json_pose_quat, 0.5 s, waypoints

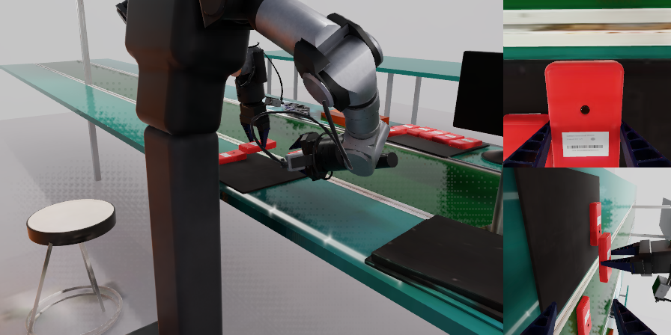R 220 -143 101, 3 94 -34, 0 34 94, 50. L 304 119 66, 23 0 -97, -3 -100 0, 61. Camera -602 -1015 474, 58 75 -32, 79 -61 0
{"right": {"position": [0.220, -0.143, 0.101], "rotation": [0.013, 0.011, 0.820, 0.573], "gripper": 0.050}, "left": {"position": [0.304, 0.119, 0.066], "rotation": [0.001, -0.993, 0.013, -0.115], "gripper": 0.061}}

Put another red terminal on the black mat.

{"right": {"rotation": [0.012, 0.010, 0.820, 0.572]}, "left": {"position": [0.249, 0.103, 0.054], "rotation": [-0.003, -0.993, 0.013, -0.113], "gripper": 0.020}}
